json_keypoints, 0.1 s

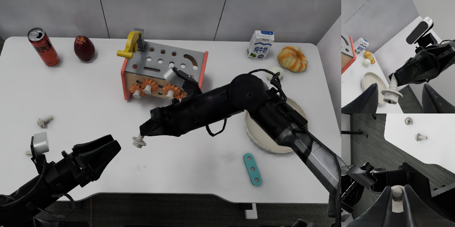R 203 33 317, -11 80 -58, 20 -56 -81, 10. L 163 105 331, 64 -77 -1, -48 -41 78, 44. Camera -2 -5 851, 41 -1 -91, 3 -100 3
{"right": {"points": [216.2, -63.5, 386.6, 200.1, 41.3, 328.5, 206.1, 24.7, 304.5]}, "left": {"points": [86.3, 196.8, 331.2, 148.0, 91.8, 355.2, 178.6, 117.7, 305.9]}}

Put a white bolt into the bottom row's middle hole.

{"right": {"points": [215.6, -65.7, 391.0, 201.8, 37.4, 330.4, 205.7, 26.4, 314.1]}, "left": {"points": [78.6, 194.9, 313.6, 136.9, 87.8, 337.4, 172.8, 116.7, 292.7]}}
